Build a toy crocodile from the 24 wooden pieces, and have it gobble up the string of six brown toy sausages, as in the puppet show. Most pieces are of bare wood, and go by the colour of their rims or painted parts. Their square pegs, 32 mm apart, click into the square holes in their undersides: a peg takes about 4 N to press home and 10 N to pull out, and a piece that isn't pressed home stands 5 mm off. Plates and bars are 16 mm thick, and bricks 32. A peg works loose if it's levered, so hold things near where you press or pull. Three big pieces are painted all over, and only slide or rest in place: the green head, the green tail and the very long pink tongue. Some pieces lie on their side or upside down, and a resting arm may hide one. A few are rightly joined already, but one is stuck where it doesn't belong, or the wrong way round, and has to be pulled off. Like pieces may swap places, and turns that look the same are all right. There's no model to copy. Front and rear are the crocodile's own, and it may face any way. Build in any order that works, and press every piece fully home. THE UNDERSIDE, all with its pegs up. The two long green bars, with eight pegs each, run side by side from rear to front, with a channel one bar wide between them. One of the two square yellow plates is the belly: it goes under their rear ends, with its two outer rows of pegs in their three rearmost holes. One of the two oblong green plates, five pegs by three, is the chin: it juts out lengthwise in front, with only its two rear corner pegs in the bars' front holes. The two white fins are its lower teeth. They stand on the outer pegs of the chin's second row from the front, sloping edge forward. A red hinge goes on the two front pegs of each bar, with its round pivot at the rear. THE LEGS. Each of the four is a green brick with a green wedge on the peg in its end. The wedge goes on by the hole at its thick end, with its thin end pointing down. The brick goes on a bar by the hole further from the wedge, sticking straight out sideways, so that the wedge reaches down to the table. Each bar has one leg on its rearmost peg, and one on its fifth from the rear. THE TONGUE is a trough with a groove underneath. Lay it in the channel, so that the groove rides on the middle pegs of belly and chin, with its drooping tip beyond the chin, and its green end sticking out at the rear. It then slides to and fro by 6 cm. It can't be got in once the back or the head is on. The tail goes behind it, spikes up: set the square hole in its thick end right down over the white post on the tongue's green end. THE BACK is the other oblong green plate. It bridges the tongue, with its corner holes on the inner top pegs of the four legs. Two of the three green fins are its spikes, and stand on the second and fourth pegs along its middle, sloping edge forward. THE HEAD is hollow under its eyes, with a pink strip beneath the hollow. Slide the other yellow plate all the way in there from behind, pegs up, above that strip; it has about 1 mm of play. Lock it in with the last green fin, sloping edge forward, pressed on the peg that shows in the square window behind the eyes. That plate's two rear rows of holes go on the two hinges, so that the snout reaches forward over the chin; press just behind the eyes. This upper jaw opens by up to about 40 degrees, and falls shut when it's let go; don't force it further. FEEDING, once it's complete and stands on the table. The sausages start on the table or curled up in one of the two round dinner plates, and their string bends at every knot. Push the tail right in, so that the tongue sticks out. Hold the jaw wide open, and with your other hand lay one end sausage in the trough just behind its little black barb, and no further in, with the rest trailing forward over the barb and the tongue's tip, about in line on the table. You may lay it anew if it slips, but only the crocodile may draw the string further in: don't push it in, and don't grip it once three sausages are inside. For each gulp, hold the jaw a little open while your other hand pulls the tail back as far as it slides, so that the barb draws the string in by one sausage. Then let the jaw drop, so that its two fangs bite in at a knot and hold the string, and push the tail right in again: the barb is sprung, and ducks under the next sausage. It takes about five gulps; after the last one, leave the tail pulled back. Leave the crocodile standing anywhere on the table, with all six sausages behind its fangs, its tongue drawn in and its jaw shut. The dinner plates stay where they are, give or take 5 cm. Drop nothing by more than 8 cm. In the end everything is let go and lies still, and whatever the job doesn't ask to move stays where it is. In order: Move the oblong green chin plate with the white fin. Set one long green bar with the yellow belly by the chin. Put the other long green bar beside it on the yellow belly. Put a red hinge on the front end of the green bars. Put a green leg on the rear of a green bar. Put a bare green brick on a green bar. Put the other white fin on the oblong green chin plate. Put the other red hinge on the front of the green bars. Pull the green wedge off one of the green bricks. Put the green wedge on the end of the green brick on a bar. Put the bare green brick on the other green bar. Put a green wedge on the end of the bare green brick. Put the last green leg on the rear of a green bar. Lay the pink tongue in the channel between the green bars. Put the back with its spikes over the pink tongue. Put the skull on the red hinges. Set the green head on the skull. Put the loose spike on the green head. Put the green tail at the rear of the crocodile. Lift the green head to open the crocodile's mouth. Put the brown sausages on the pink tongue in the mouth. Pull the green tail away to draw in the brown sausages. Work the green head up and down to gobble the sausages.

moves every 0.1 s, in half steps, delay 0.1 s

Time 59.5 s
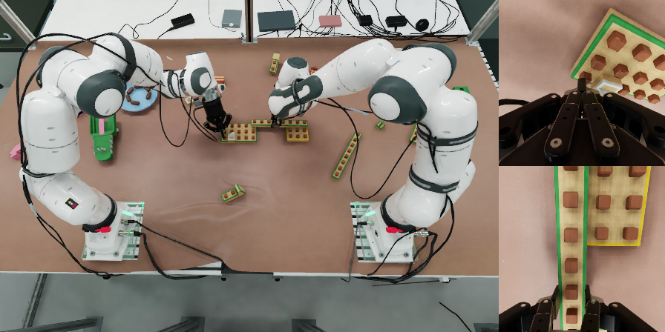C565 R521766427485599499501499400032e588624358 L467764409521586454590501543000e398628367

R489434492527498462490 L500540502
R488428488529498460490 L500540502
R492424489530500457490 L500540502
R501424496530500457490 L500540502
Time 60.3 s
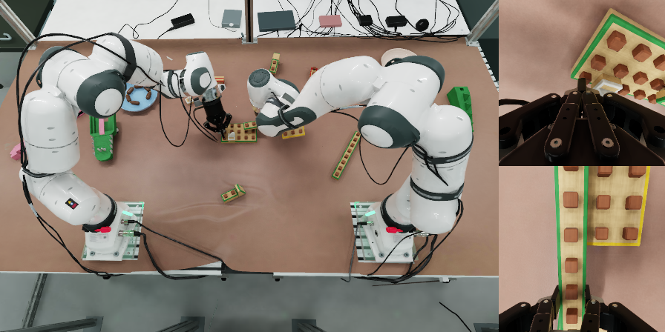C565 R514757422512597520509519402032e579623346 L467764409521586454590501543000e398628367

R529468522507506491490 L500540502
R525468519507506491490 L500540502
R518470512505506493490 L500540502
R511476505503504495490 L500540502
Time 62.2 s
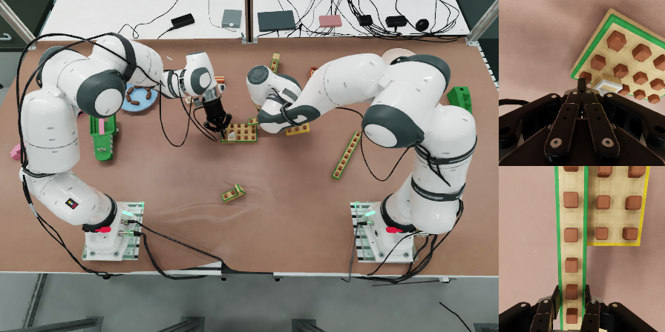C565 R518754424517596521506521402032e581622345 L467764409521586454590501543000e398628367

R492528503 L500540502
R493530505 L500540502
R493530509 L500540502
R493524509e475518497 L500540502
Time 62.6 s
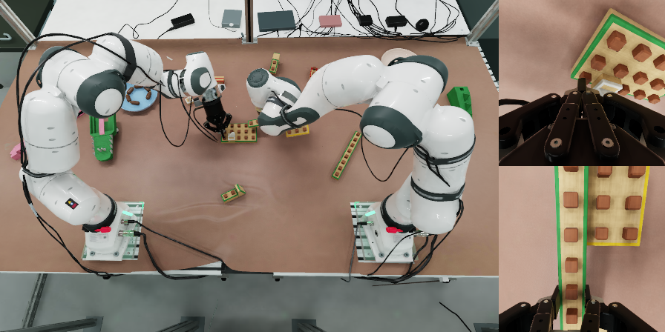C565 R518756423518596521506521402032e580623345 L467764409521586454590501543000e398628367

R493518509e479514497 L500540502
R491514507 L500540502
R488512504 L500540502
R488512504 L500540502
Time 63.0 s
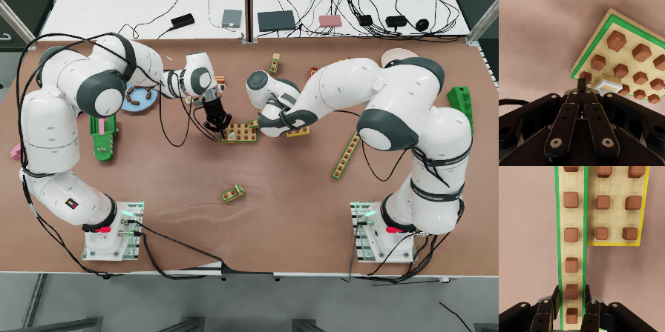C565 R519757424519595523507522403032e578623344 L467764409521586454590501543000e398628367

R490512503 L500540502
R490512503 L500540502
R492510501 L500540502
R492506501 L500540502
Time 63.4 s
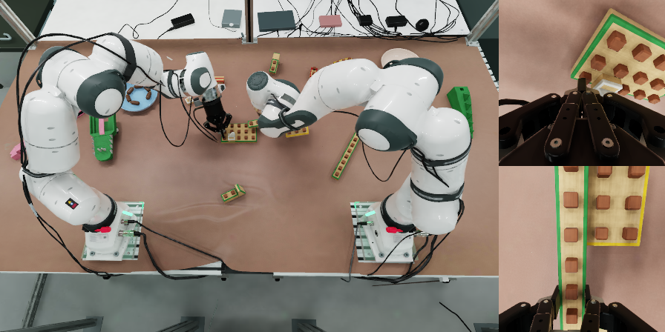C565 R518758424518596523506522403032e578624344 L467764409521586454590501543000e398628367

R494502503 L500540502
R494498503 L500540502
R496496503 L500540502
L500540502
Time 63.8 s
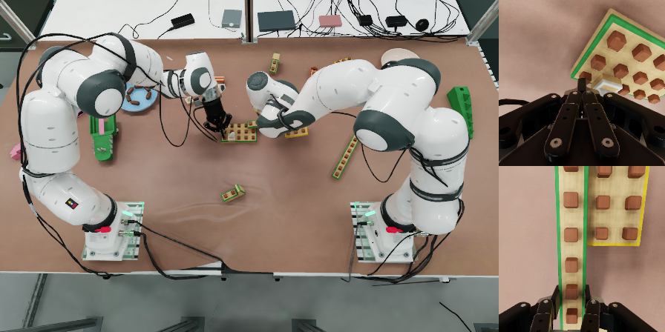C565 R517759425517596523506522403032e577624345 L467764409521586454590501543000e398628367

L500540502
L500540502
L500540502
L500540502
L500540502
L500540502
L500540502
L500540502
R502506498 L500540502
R502512498 L500540502
R502518498 L500540502
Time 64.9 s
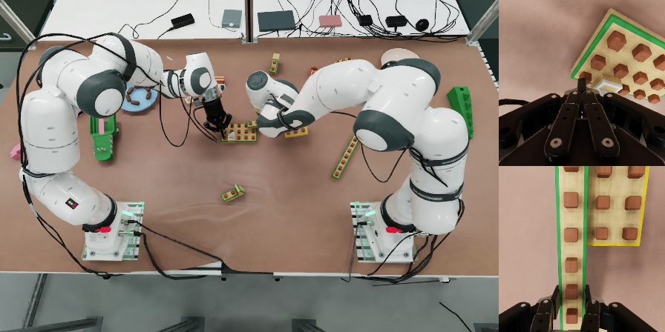C565 R518759425517596522507522403032e577625345 L467764409521586454590501543000e398628367

R502520500 L500540502
R498516500 L500540502
R496510501 L500540502
R499508504 L500540502
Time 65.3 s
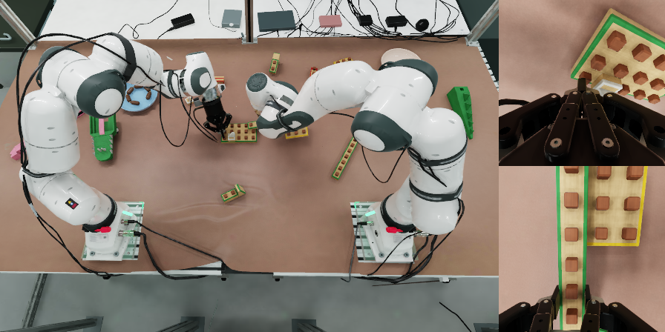C565 R518761424518596522507521402032e576625345 L467764409521586454590501543000e398628367

R503506510 L500540502
R508506513 L500540502
R510506517e493504497 L500540502
R512506516e494504499 L500540502
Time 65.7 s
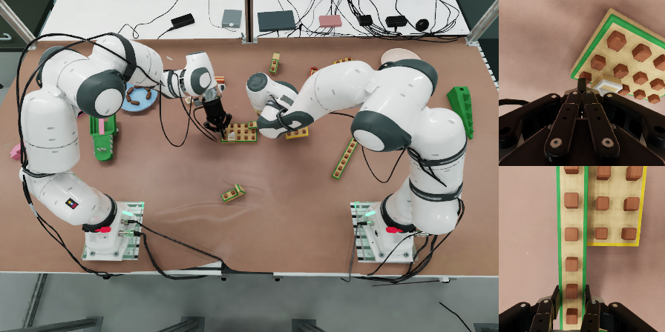C565 R519761425519596522506521402032e576625345 L467764409521586454590501543000e398628367

R512506516 L500540502
R512508514 L500540502
R516508516 L500540500
R516506516 L500540502
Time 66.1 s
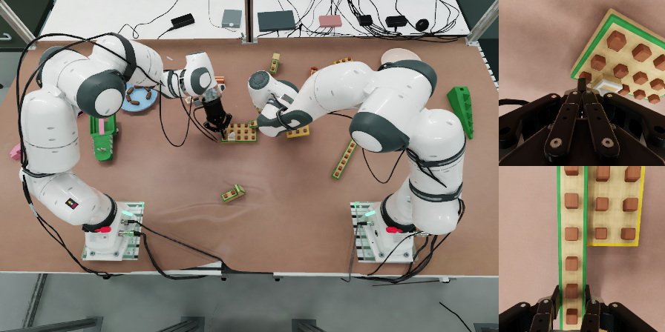C565 R520761426518596521507520402032e576626345 L467764409521586454590501543000e398628367

R514504514 L500540502
R516510512495502509490 L500540500
R516516510488504518490 L500540500
R516520510483504525490 L500540500
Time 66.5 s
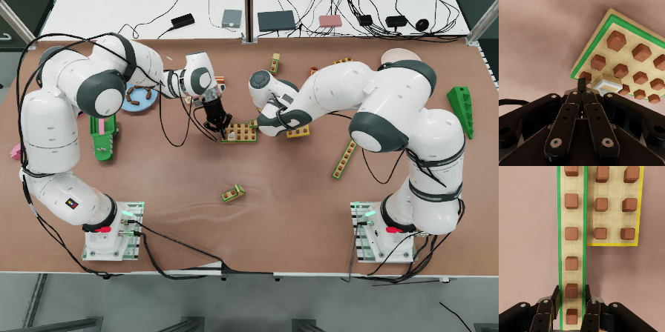C565 R520762426516597519506518402032e576626346 L467764409521586454590501543000e398628367

R515524508482504527490 L500540500
R513522506480504529490 L500540500
R511518505480506529490 L500540500
R508508501487504524490 L500540500
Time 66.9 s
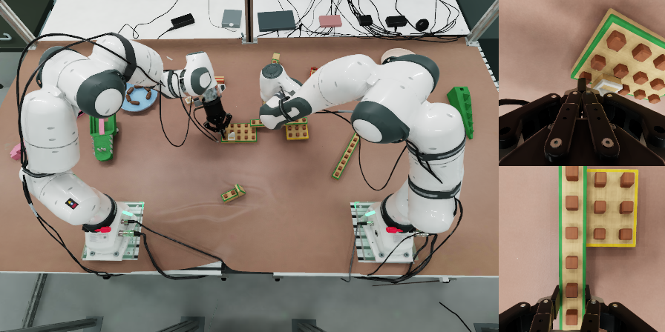C565 R522766427504600507502507400032e579626351 L467764409521586454590501543000e398628367

R506510497487504522490 L500540500
R503514492485502524490 L500540500
R502512488489502520490 L500540500
R502510488494502513490 L500540500
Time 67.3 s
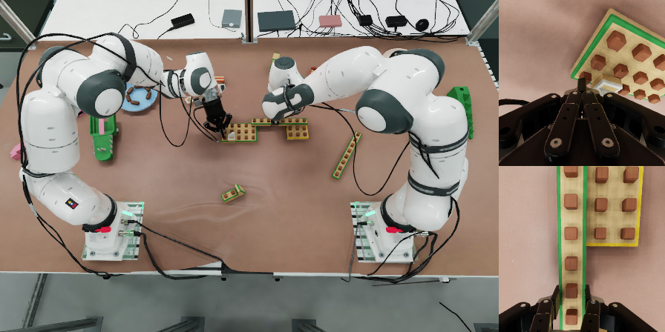C565 R522767428494600500501500400032e583626356 L467764409521586454590501543000e398628367

R504510487497502508490 L500540500
R504510487 L500540500
R504510487 L500540500
R504510487 L500540500
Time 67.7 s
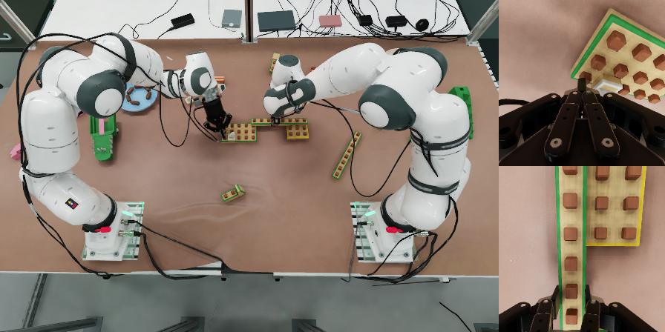C565 R522767429492600498501498400032e584626358 L467764409521586454590501543000e398628367

R504510487 L500540500
R504510487 L500540500
R504510487 L500540500
R504510487 L500518500
R504510487 L500496500500500500500
R504510487 L497466508
R504510487 L492436515
R504510487 L464414515500500500540
R504510487 L433398512502498502540
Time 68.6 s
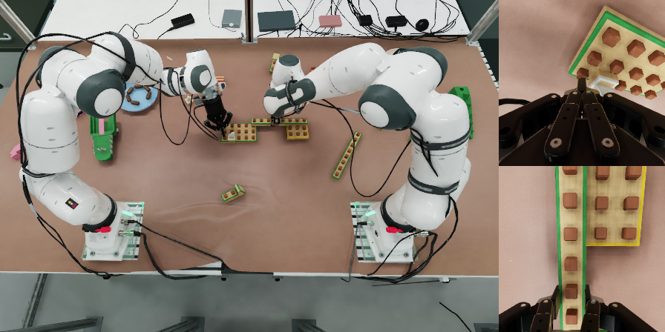C565 R522767429492600498501498400032e584626358 L467760410522585453590500543000e396627366

R504510487 L401398502502498502540
R504510487 L377404487503500504540
R504510487 L363412475503502506540
R504510487 L360418467505502505540
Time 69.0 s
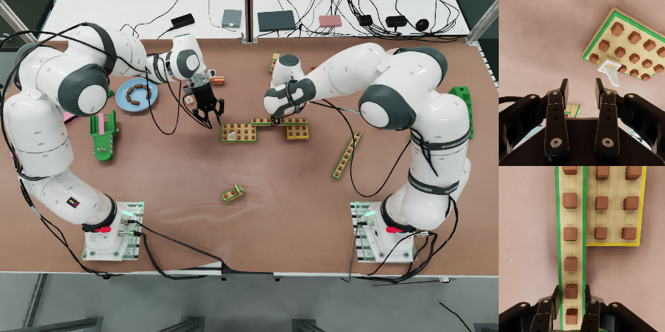C565 R522767429492600498501498400032e584626358 L455745413524585452590500544048e389620361

R504510487 L395444469505502505539
R504510487 L431468471505502505527
R504510487 L460488475505504505515
R504510487 L475502479503504506500
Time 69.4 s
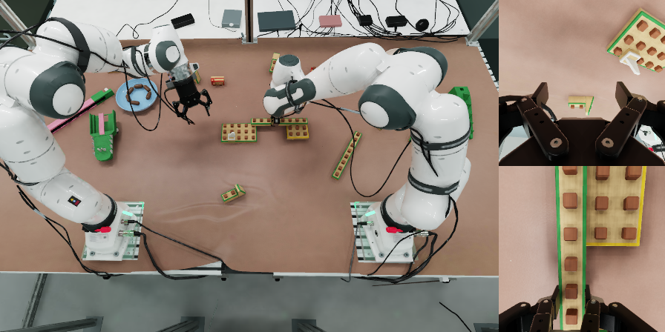C565 R522767429492600498501498400032e584626358 L445738411524585453589499545088e383614355

R504510487 L480506485503504506500
R504510487 L480504487503504506500
R504510487 L484502490505502503500
R504510487 L491498493
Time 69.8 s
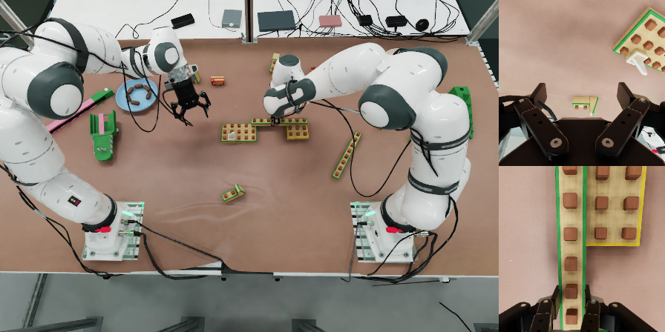C565 R522767429492600498501498400032e584626358 L443739409522585452590501543088e382613354

R504510487 L496494499
R504510487 L498494500
R504510487 L498496502
R504510487
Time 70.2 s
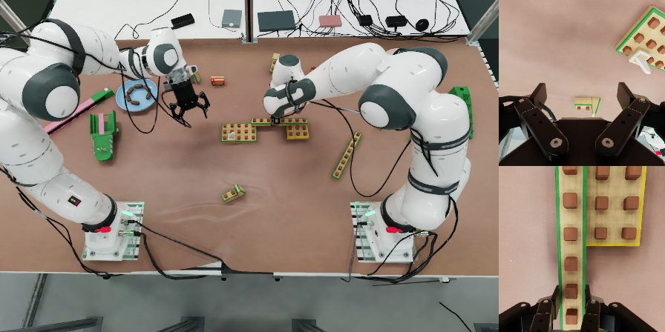C565 R522767429492600498501498400032e584626358 L442738409522586454590500543088e381612352

R504510487 L499502504
R504510487 L500504502
R504510487 L502504502
R504510487 L504504501
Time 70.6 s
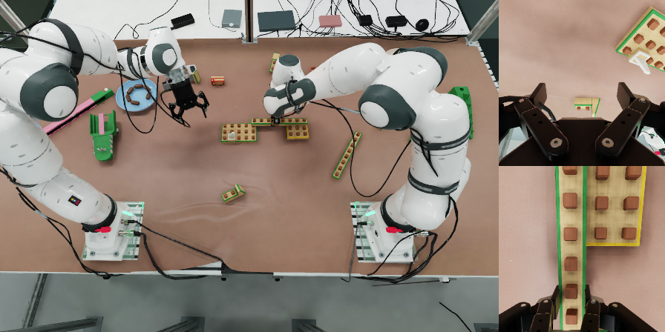C565 R522767429492600498501498400032e584626358 L442738409522586454590500543088e381612352

R504510487 L504504501
R504510487 L502504502
R504510487 L502502502
R504510487 L502502502
R504510487 L502502502
R504510487 L502502502
R504510487 L502502502
R504510487 L502502502
R504510487 L502502502
R503500492 L502502502
R501490494500502502490 L502502502
R499478496502500498490 L503502504
R498468498503500495490 L503500504
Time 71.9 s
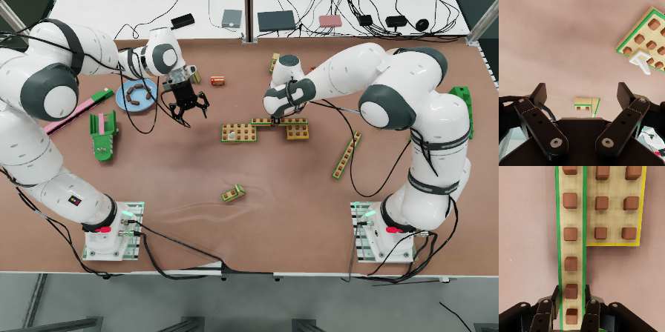C565 R522767429492600498501498400032e584626357 L442738409522586454590501544088e381612352

R493456493514500484490 L503500504
R493446491524498472490 L503500504
R492440485531500465490
R489438479535500463490
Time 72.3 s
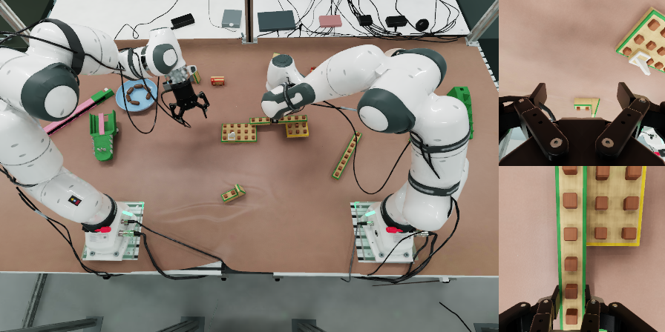C565 R520763428502600506504506400032e581625353 L442738409522586454590501544088e381612352

R491438479537502462490
R494440487537502462490
R502454498527502474490
R507468507518502485490
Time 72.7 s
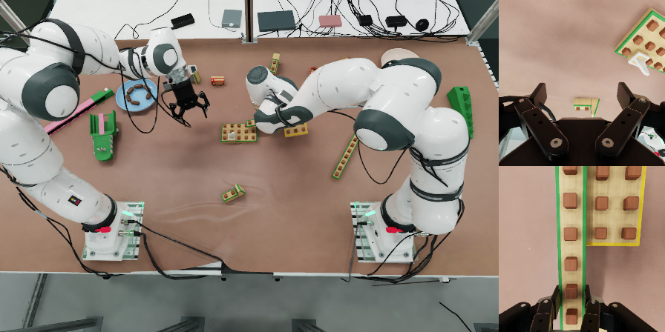C565 R516756423520596521507520402032e577624344 L442739409522586454590501544088e381612352

R512482516511502492490
R519488522509502495490
R517490520508502497490
R512490514508502497490
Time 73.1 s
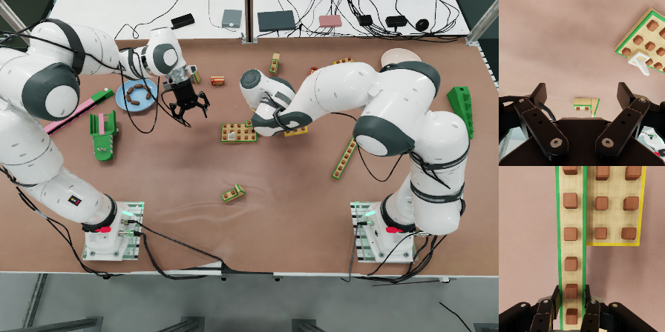C565 R517754424522595523508522403032e576624342 L442739409522586454590501544088e381612353

R509492509506502499490
R505494505
R502494500
R502496498
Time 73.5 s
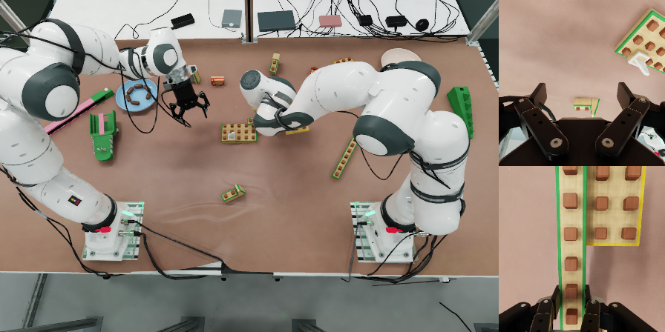C565 R518754426524594526507525403032e576624342 L442739409522586454590501544088e381612353

R499496494
R499496494
R499498494
R501500496
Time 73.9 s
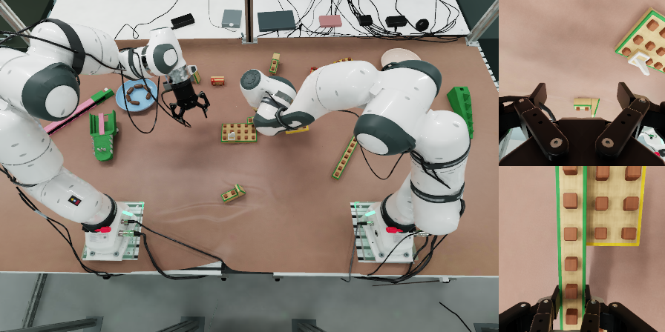C565 R518753426523594526507525403032e577624342 L442739409522586454590501544088e381612352

R503502495
R504502497
hold
hold
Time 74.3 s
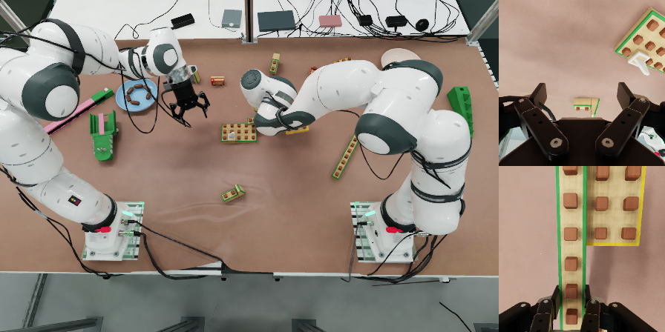C565 R518753425523594525507524403032e577623342 L442739409522586454590501544088e382613353

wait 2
L525514505493500497500
L552528509487498494500
L560534510485496492500
L579544513480494489500
L583544514478494487500
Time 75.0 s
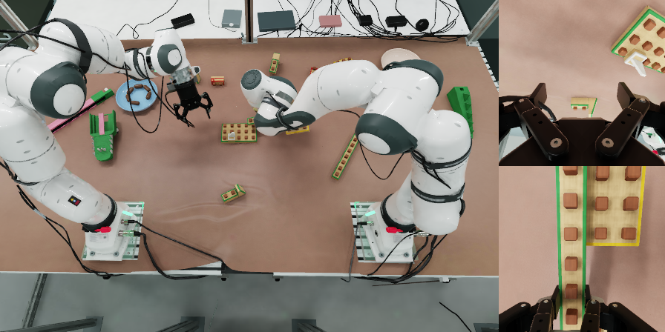C565 R518753425523594525507525403032e577623342 L447742410523584450590501544088e385616358

L581540515478494487500
L562526513484494488500
L556520512486494488500
L550510511486494488500
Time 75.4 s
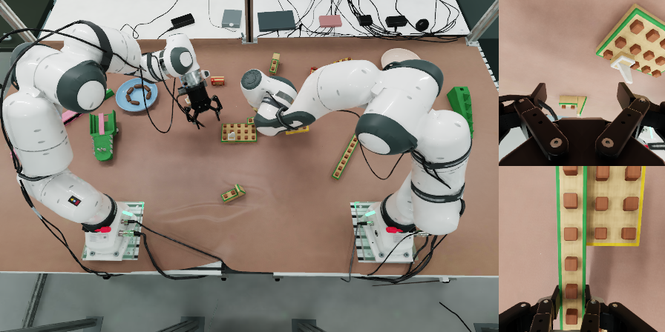C565 R518753425523594526507525403032e577623342 L456749411526579445589502545088e390623365

L546506508488494488500
L544504508488494490500
L539504507490494489500
L535502505490494489500
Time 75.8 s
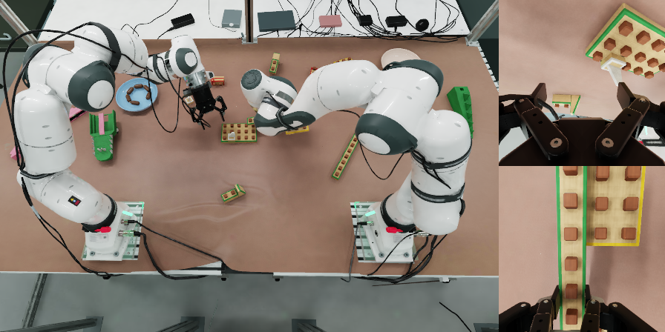C565 R518753425523594526507525403032e577623342 L460751412528576442589502546088e392627369

L533502505490494489500
L533502505491494491500
L533500505491494491500
L529498504491494491500
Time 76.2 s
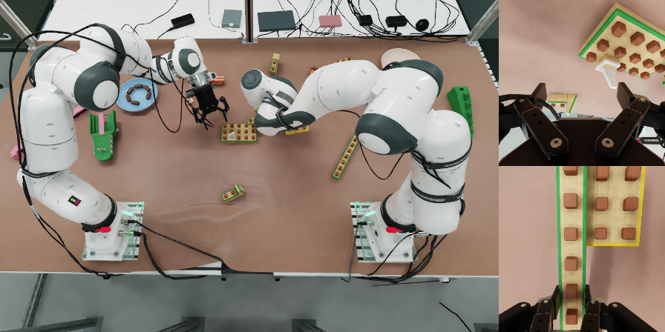C565 R518753425523594526507525403032e577623342 L462752413529575441589502546088e393629371

L523496503493494491500
L519492503493494493500
L516490502493494493500
L516488502495494493500
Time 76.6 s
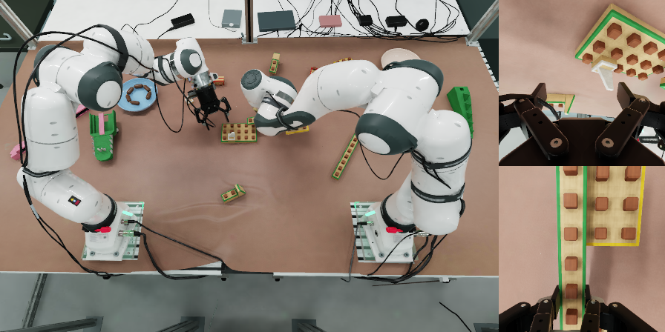C565 R518753425523594526507525403032e577623342 L463753413530574440589502546088e393630372

L516490502495494493500
L510492501495496495500
L506496501
hold
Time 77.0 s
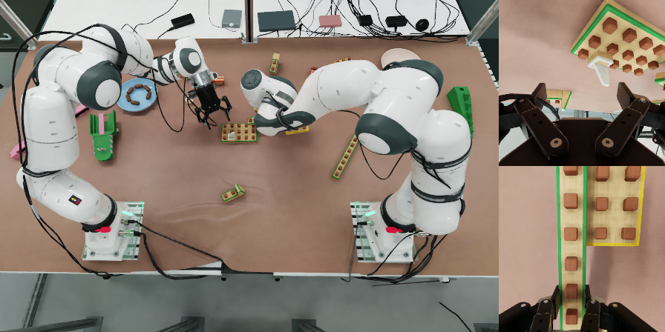C565 R518753425523594526507525403032e577623342 L465752413533572439588501548088e393631373

hold
hold
hold
hold
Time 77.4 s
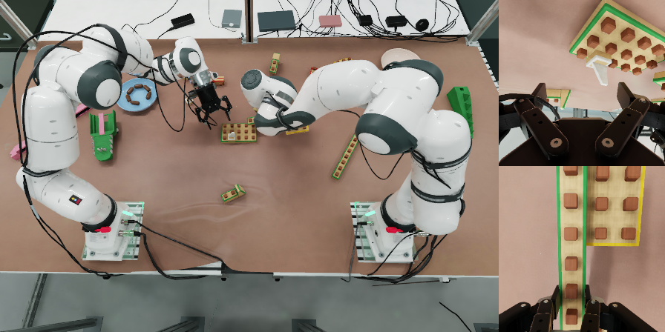C565 R518753425523594526507525403032e577623342 L465752413534572439588500548088e393631373

hold
hold
R500514498499500496490 L500504498500500500460
R499528496499502494490 L499506496500500500460
R499536496499502494490 L501510494500500500460
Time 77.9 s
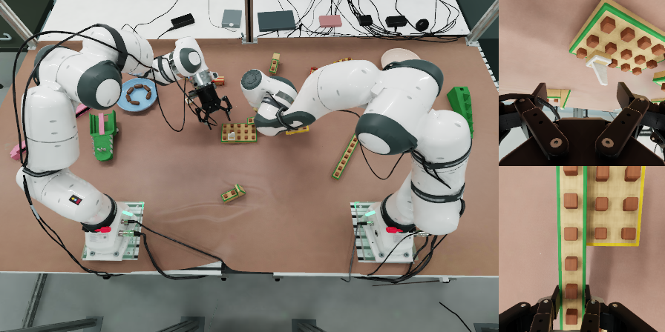C565 R518753425523594525507524403032e577624342 L466752413534571439588500548071e393631373

R497540496 L501512494500500500460
R493532497 L503514492502500500460
R488522500e472520488 L503514492502500500460
R486514500e474518486 L503514493502500500468
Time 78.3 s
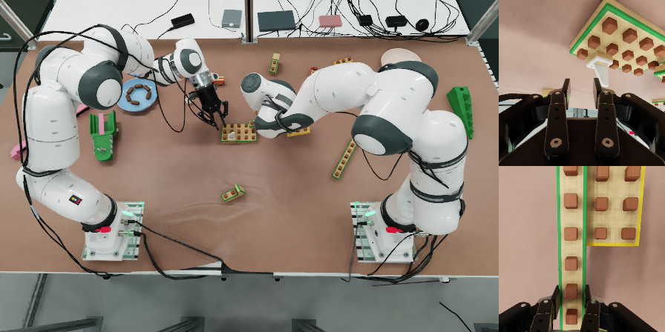C565 R520757425525594525508524403032e575625342 L466753412533571438588501548017e393632374

R486510500 L503516493504500499483
R483510496 L507528489504500499494
R483510496 L508540485
R486510498 L509550479
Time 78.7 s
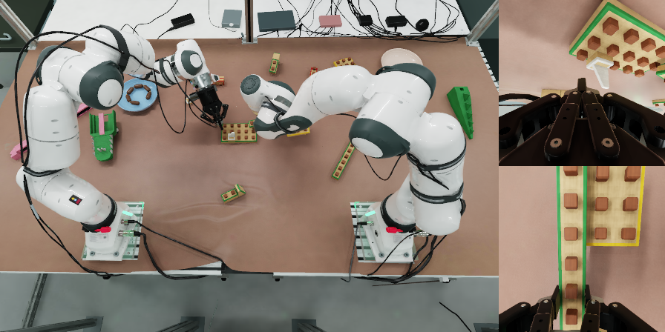C565 R519758424525593525507525403032e574626341 L467755412534571438588501548000e394633374

R490506501 L509556477
R494504503e484510486 L505544479
Re486508486 L502534486
L497524492
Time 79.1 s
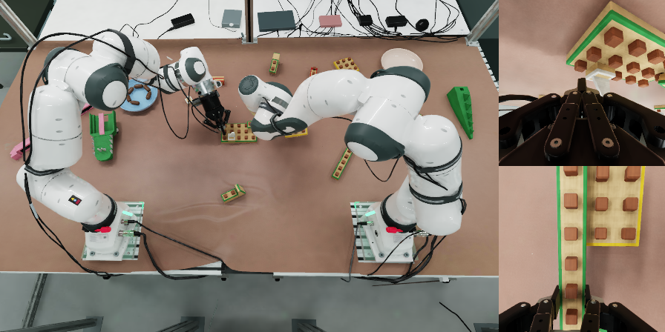C565 R518759425525594525507524403032e572627340 L468761409533570437587502549000e395635375

L495520497
L495520497
L493524497506502499500
R504498499 L493528497506502501500
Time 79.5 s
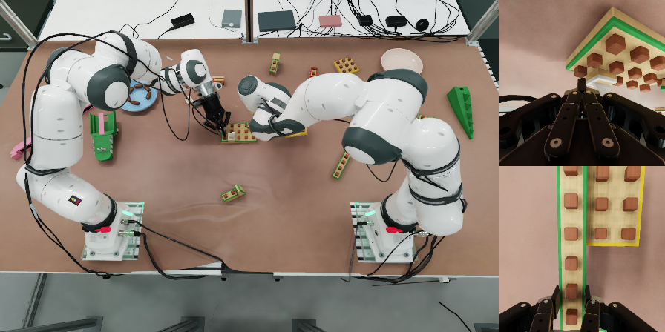C565 R517759425525593526507525403032e571628339 L468763409533571438587502549000e396636376

L492530497506502501500
L492530499506502501500
Re494502489 L490534499508502501500
Re494502487 L488540500508502503500
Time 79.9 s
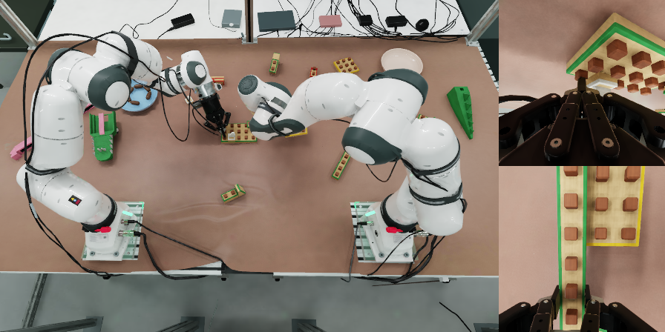C565 R517759425525594525507524403032e571628339 L468764409533571438587502549000e396636376

L488540500508502503500
R503502495 L488540500508502503500
R503506495 L488540500508502503500
R504504497 L488540500508502503500
